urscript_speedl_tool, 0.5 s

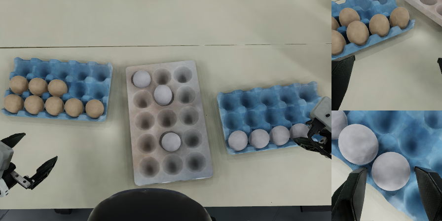R 302 676 201, -43 81 39, 69 2 73, 46. L -255 624 151, 49 47 73, 83 -1 -55, 81. Camera 725, 0 94 35, 100 0 0

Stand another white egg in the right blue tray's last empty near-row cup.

speedl(in_tool([0.056, -0.003, -0.057, 0.07, 0.03, -0.10]), a=5) # right
rq_move(115) # right
speedl(in_tool([0.000, 0.000, 0.000, 0.00, 0.00, 0.00]), a=5) # left
rq_move(0) # left
